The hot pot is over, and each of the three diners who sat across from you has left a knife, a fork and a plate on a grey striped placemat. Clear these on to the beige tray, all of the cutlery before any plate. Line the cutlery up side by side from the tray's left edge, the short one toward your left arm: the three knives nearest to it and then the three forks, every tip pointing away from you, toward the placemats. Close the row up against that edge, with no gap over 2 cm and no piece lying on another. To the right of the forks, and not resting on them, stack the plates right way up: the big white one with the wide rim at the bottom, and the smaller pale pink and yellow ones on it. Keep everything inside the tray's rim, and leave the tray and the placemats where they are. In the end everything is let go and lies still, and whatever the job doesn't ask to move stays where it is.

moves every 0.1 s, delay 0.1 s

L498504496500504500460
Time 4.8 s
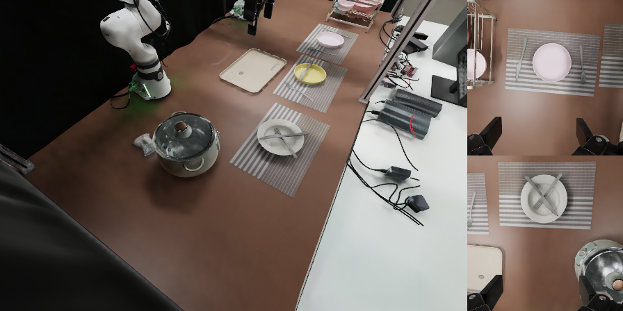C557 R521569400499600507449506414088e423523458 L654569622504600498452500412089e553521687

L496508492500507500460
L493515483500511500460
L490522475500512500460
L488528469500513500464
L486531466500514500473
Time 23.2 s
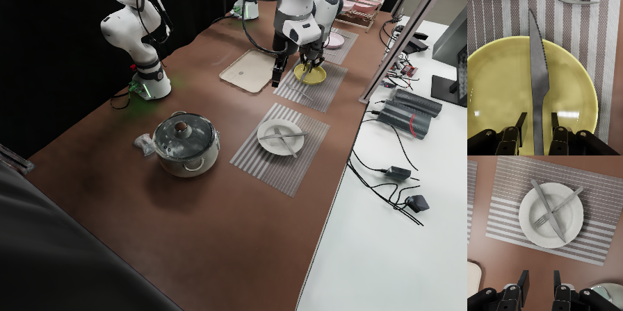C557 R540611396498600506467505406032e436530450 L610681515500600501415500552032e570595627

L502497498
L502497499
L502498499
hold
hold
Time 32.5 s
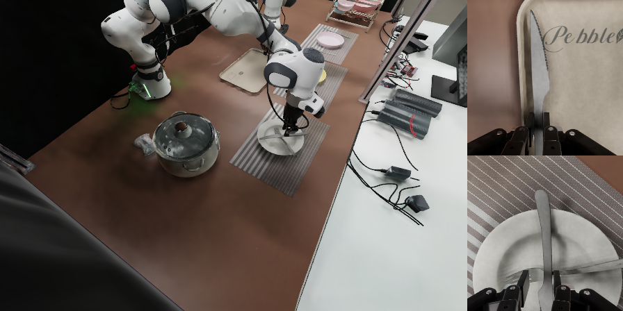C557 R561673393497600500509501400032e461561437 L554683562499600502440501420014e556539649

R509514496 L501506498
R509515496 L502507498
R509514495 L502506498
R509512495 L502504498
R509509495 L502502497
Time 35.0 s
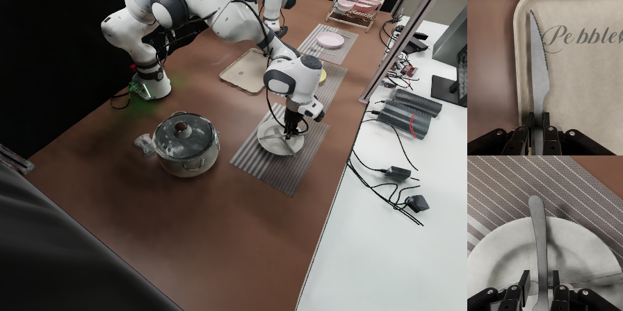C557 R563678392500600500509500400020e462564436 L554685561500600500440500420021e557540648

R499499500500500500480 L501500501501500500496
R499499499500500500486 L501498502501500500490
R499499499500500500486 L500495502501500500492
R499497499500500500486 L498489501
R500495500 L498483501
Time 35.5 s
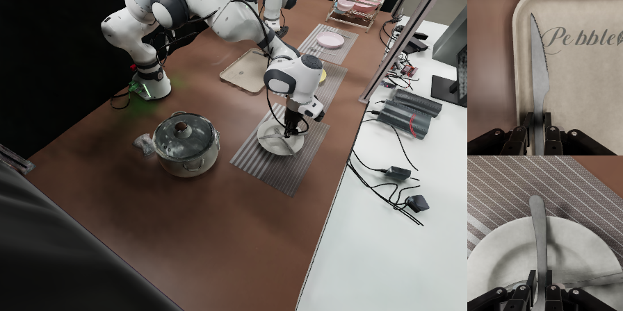C557 R563678392499600500509500400014e462564437 L555685561501600500440500420018e557540648

R500488500 L499473502
R500482501 L499464503
R499471502500498500490 L507460508
R498462504500496500490 L514459514501502502500
R497462518500492500490 L522465521501502502500
R495466532501488500490 L526472527501503503500
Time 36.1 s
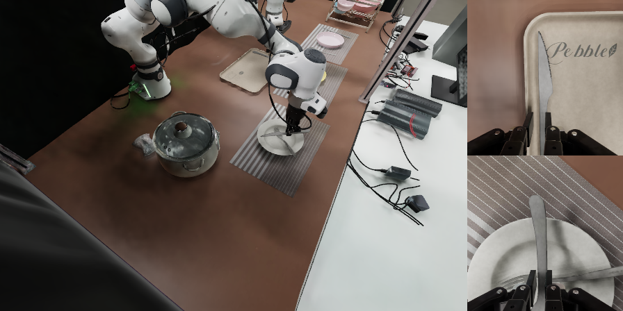C557 R564671391499600499511499401014e461561437 L559676560502600500440501420018e556536652

R493476545501486500490 L527479531501503503500
R488484552501484501490 L526483532501503503500
R485489554500484501490 L526485531501503503500
R485491553500483500490 L525486530501503503500
R486492551500483499490 L525487529501503502500
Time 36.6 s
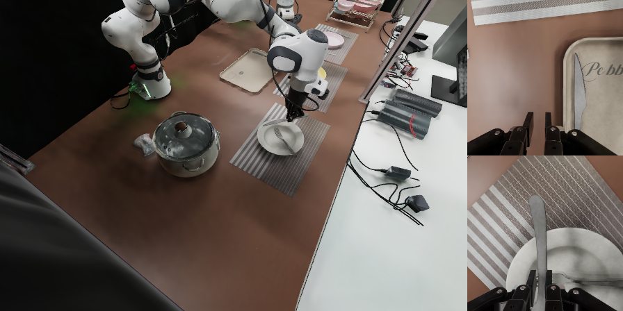C557 R564665406498600500529501404014e459554442 L574672568502600501439502420018e558533659

R487493550499484498490 L525488529500503502500
R488494549499484497490 L525489528500503502500
R488494549499484497490 L526489528500503502500
R488494550499483497490 L528490527499503502500
R488494549499483497490 L528490527499503502500
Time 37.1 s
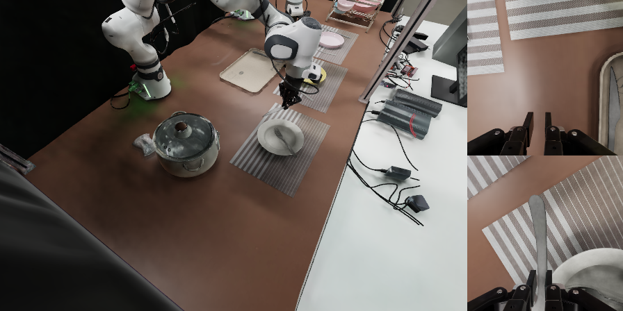C557 R562664424497600500548502412014e457548447 L587671576502600502438503421018e560531664

R489494549499483497490 L528491526499503502500
R489494549499483497490 L528491525499502502500
R490494549499483497490 L527491524498502502500
R490494549500483497490 L527491524498503502500
R491494548500484497490 L527492523498503502500
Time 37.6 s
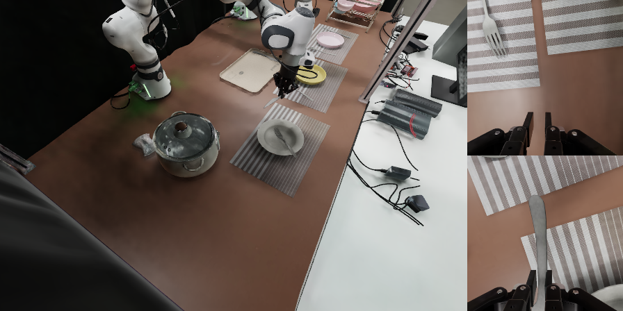C557 R560664445496600500567502426014e455544453 L603671585502600502438503422018e564530667

R491494547500484496490 L527492523498503502500
R492494547499484496490 L527492522498503502500
R491494548499483496490 L528491521498503502500
R491494548499483497490 L529491519498503502500
R492494548500483497490 L529491518497503502500
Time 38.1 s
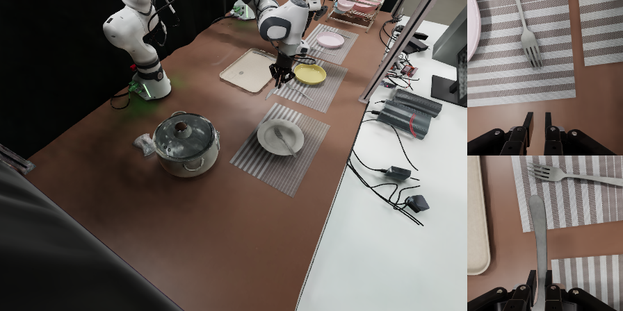C557 R558664461497600500580502440014e454542457 L615671594502600503436503423018e566530670

R492494547500483496490 L530491516497502502500
R493494547500483496490 L530492516497502502500
R493494547500484496490 L530493515498503502500
R493494547500484496490 L530494514498503503500
R493494548500483496490 L531495513498503503500
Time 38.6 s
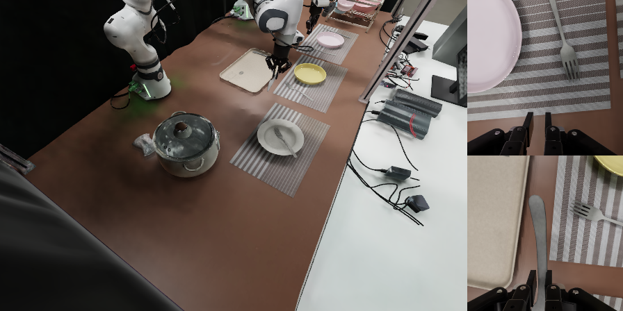C557 R556664479497600499591503458014e454541461 L629670602503600502436504423018e569530673

R493494547500483497490 L531497513498503504500
R494495547500483497490 L531498514498503504500
R494495547501483497490 L530498514498503504500
R494496548501483497490 L530498514499503504500
R494497548501484497490 L530498513499503504500
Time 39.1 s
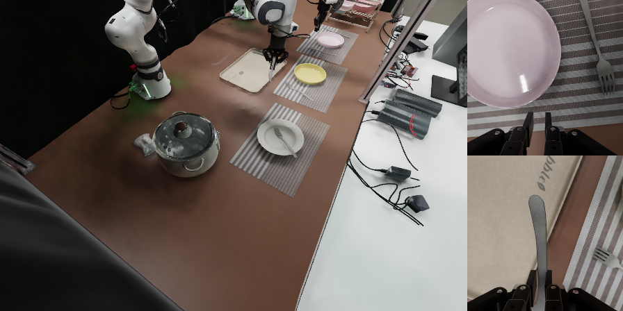C557 R554663499498600499598502480014e455540467 L644669611504600502435504424018e574532676

R494498548501484498490 L531498512499503504500
R495499549501483498490 L531498512498503504500
R496499549501483498490 L532499512498503504500
R498499550501483499490 L532499513498503504500
R499499550501484499490 L532499513498503505500
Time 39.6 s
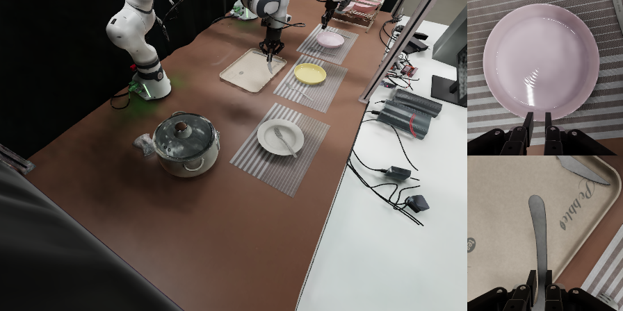C557 R552663514499600498600501499014e456541471 L656669617504600502434504425018e579535678

R500499550502484499490 L532499512498503505500
R500500550502484499490 L532499511498503504500
R500501550501483500490 L532500510497502504500
R500503550501483500490 L532501510497503504500
R500504551501483500490 L532502511497503504500
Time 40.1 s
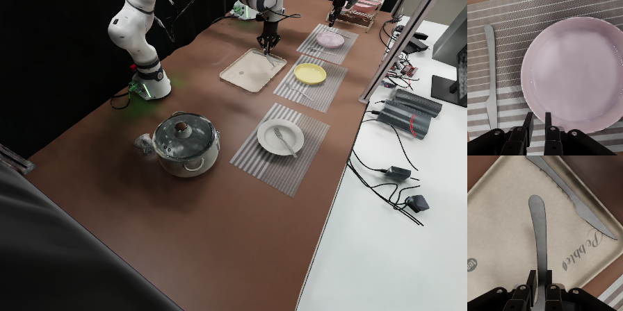C557 R550664534500600498597500523014e460545477 L672669626504600503433505426018e585539680

R501508550502484500490 L533503511497503504500
R501510548502484500490 L533504510497503504500
R502513541502484500490 L530505508497503505500
R502515535502484500490 L527506506497503505500
R503515527502484500490 L521507503497503504500
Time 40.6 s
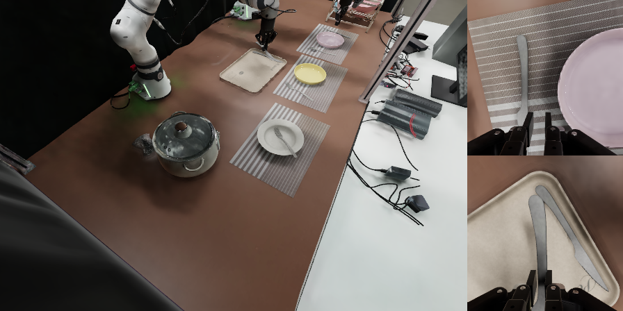C557 R549668548500600498591501540014e464550482 L684671633503600503432505427018e591544681

R503515521502484500490 L518507500497503504500
R504513515502483500490 L512507498497503504500
R503511512502483500490 L510506497497503504500
R503508511502483500490 L507505497497503504500
R503506510503484500490 L505505497497503503500
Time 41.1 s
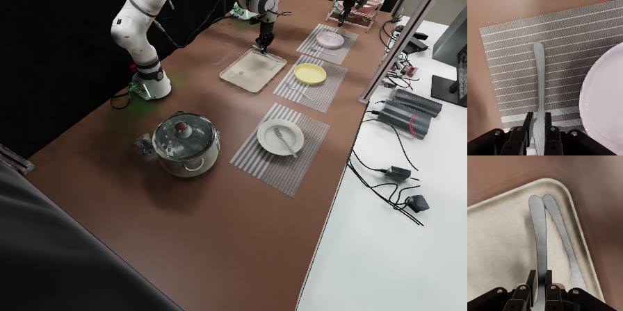C557 R549675552500600497580502561014e467556484 L691674636503600503432504427018e596549682

R502505509503484499490 L503505497497503503500
R502505508503484499490 L502505496497503503500
R502505508503483499490 L502506496497503503500
R502505509504483500490 L501507495497504503500
R502502509504488500490 L501504495497503503500
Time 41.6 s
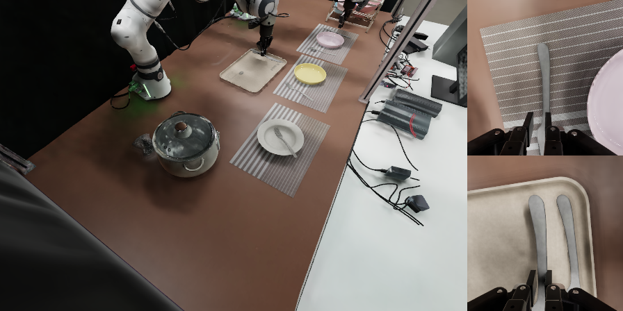C557 R549679553500600496567502574014e469558484 L692677637502600503431504428018e598552681

R503499509504494500490 L500502495497503503500
R503496508504497499490 L500499494497503502500
R502495508504498499490 L499498494497503502500
R502494508504499499490 L498497494497502502500
R501495508504499499490 L498497495497502502500
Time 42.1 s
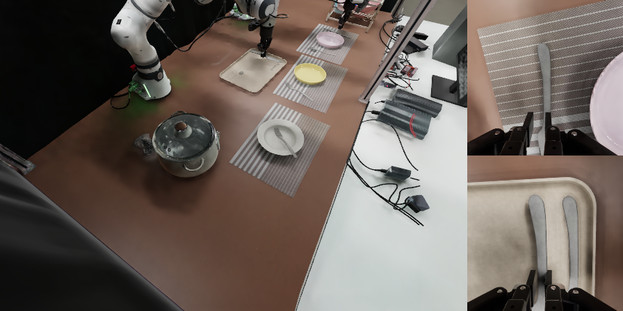C557 R549680553500600497561502579014e470559484 L693678637502600503430503428018e598553681

R501496506503500499490 L498498495497502502500
R501498504 L497499495497501502500
R501500503 L497499496
R500501502 L497500497
R499501501 L498500498
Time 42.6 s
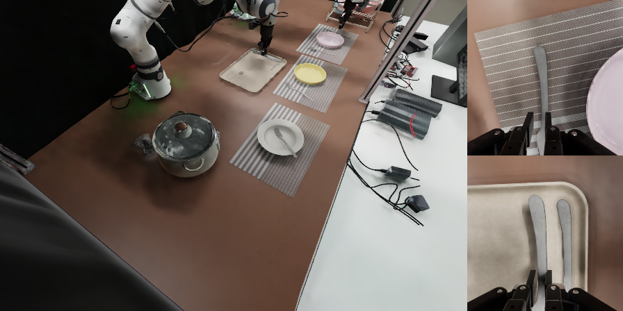C557 R550679555501600500561500579014e470559482 L693678636501600500429500430018e599553682

hold
hold
hold
hold
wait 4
R500501499 L500503501501500500515
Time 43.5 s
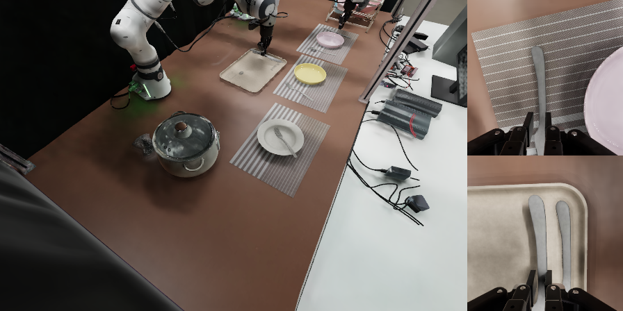C557 R549679555501600500561499580014e470560482 L692678635500600500429500430018e599553682

R501503499 L499507501501500500515
R501505500 L499510501501500500512
R502507500 L499512501
R503508501 L501512500
R503510501 L502512500
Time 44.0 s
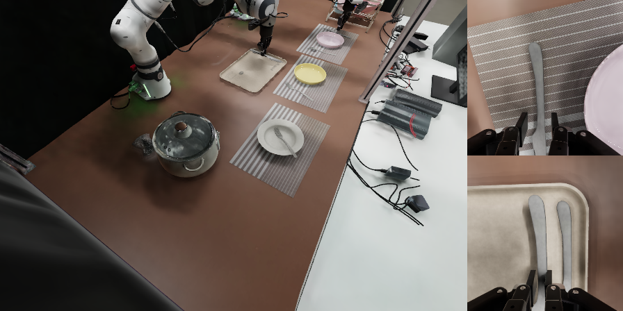C557 R549680555501600500560499580014e470560482 L691681636498600500429499430032e600554682

R504511501 L503511500
R505512501 L504511500
R505512502 L505511500
R506511502 L506511500500500497500
R506511503 L506511500500500497500
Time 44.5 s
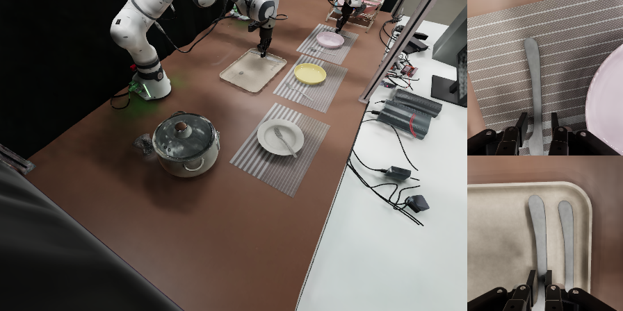C557 R549682555501600500560499580014e471561482 L690684636497600500429498430032e601556682

R507511503 L506511501500500497500
R507509503 L506508501500500497500
R507507503 L506506501501500496500
R508505504 L507503501501500496500
R508504504 L506502501501500496500
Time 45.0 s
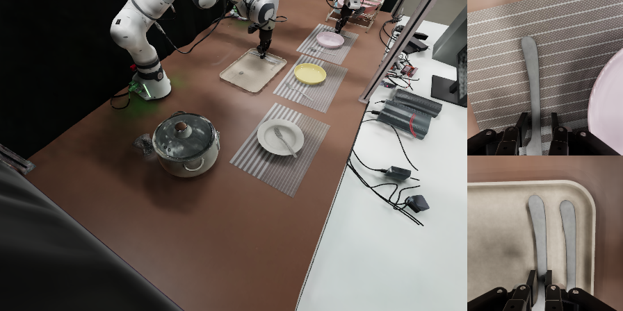C557 R549684555500600501560499580014e471562483 L690687635497600499429497429032e602557682

R508504504 L506502502501500497500
R506504503 L506502502501500497500
R504504502 L505502502501500497500
R502502501 L503502502
L501502502
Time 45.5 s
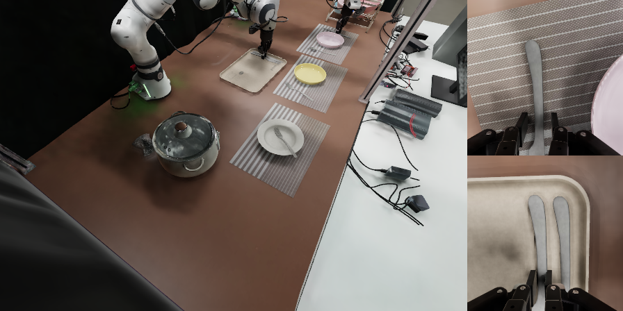C557 R551685556501600500560499580014e472564484 L692687636499600499429499429032e602558682

L499501501
R499499498 L498501501
R498499498 L498501501
R497499498 L498501501
R497499498 L498501501
